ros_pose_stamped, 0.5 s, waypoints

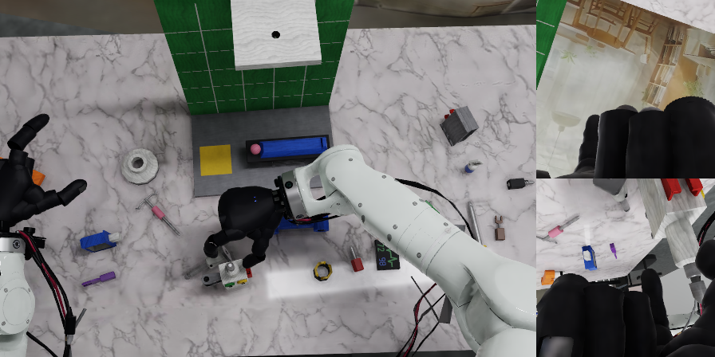R 326 36 145, -73 21 -65, -28 -96 0, 43, tips -26 -129 201, -11 -179 196, -30 -137 94, -13 -136 82, 2 -128 80. L 459 307 267, 50 -72 -48, 86 49 16, 95, tips -78 105 188, -69 223 185, -29 139 85, -18 136 76, 1 130 70. Camera 165 -24 1124, 29 0 -96, -2 -100 0
right_pose: {position: {x: 0.3265, y: 0.0362, z: 0.1454}, orientation: {x: -0.900, y: 0.127, z: 0.414, w: 0.058}}
right_gripper: {position: 0.0430}
right_thumb: {thumb_x: -0.0259, thumb_y: -0.1290, thumb_z: 0.2012}
right_index: {index_x: -0.0114, index_y: -0.1787, index_z: 0.1963}
right_middle: {middle_x: -0.0297, middle_y: -0.1375, middle_z: 0.0945}
right_ring: {ring_x: -0.0133, ring_y: -0.1362, ring_z: 0.0825}
right_little: {little_x: 0.0019, little_y: -0.1284, little_z: 0.0801}
left_pose: {position: {x: 0.4587, y: 0.3072, z: 0.2668}, orientation: {x: 0.465, y: 0.723, z: -0.195, w: 0.472}}
left_gripper: {position: 0.0950}
left_thumb: {thumb_x: -0.0784, thumb_y: 0.1046, thumb_z: 0.1883}
left_index: {index_x: -0.0687, index_y: 0.2227, index_z: 0.1847}
left_middle: {middle_x: -0.0289, middle_y: 0.1388, middle_z: 0.0855}
left_ring: {ring_x: -0.0179, ring_y: 0.1357, ring_z: 0.0756}
left_little: {little_x: 0.0009, little_y: 0.1302, little_z: 0.0696}

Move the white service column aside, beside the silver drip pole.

right_pose: {position: {x: 0.3098, y: 0.0366, z: 0.1304}, orientation: {x: -0.899, y: 0.127, z: 0.415, w: 0.059}}
right_gripper: {position: 0.0417}
right_thumb: {thumb_x: -0.0260, thumb_y: -0.1289, thumb_z: 0.2012}
left_pose: {position: {x: 0.4588, y: 0.3071, z: 0.2667}, orientation: {x: 0.465, y: 0.723, z: -0.194, w: 0.472}}
